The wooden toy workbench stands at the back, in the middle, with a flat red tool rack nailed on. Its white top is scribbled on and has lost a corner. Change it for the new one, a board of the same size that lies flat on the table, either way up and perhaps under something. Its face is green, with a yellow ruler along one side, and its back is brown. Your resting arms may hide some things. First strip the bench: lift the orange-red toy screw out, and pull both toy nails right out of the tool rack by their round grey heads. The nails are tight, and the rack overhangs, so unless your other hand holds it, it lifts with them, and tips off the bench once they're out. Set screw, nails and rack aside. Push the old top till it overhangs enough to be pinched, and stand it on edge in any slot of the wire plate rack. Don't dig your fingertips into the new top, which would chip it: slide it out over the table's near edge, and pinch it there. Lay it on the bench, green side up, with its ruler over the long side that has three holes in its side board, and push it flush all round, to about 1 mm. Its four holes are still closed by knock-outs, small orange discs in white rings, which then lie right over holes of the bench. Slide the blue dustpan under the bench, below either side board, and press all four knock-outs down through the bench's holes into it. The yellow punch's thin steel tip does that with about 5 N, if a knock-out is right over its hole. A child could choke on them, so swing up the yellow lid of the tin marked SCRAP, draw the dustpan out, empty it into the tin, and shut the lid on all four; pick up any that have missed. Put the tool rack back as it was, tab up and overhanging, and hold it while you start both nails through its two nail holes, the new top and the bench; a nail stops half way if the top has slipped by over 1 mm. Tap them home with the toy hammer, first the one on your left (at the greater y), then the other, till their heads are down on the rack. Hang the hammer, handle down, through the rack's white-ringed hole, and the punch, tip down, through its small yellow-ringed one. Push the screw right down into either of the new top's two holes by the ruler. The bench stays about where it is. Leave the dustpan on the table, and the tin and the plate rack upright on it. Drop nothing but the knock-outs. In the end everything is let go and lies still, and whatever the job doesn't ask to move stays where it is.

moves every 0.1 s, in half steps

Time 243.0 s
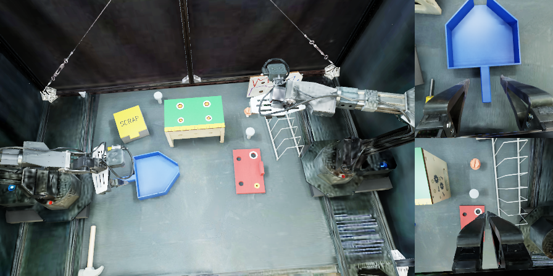C565 R540696361496595531600502507000 L422731324549586511521501402050

R512510502503502495500 L496506499
R511510505 L496508499
R509510505 L496508499
R509510507501500494500 L496508499
R509510507501500494500 L496506499
R509510507501500494500 L496506499
R509510507 L496506499
R509510507 L498504500
R509510507 L498504500
R509510507 L498504500
R509510507 L498504500
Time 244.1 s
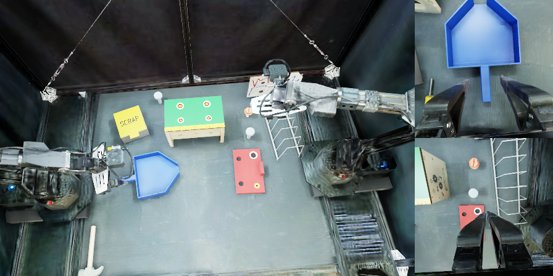C565 R540697361497595531600501506000 L422731324549586511521500402050

R509510507 L498504500
R505506505 L498504498
R503504504 L498504498
hold
hold
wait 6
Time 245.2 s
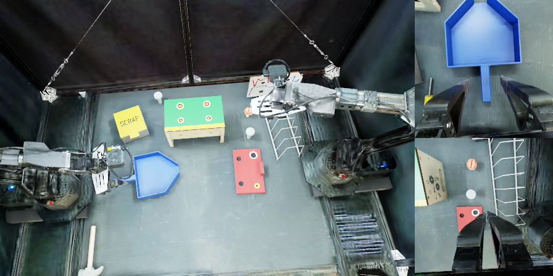C565 R541698362499595531600499506000 L421732324549587511521500402050

L508518501
L512532500
L514536500
L510530501
L508524499
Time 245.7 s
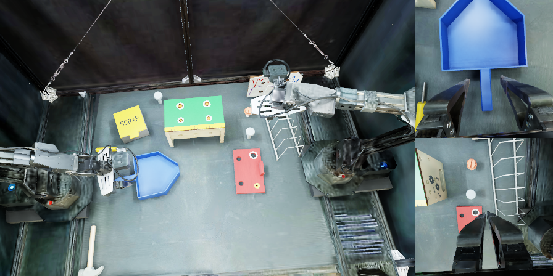C565 R541698362499595531600499506000 L423738325549587511522500402050

L504522499
L502520500
L502512500
L500510500
L498512500
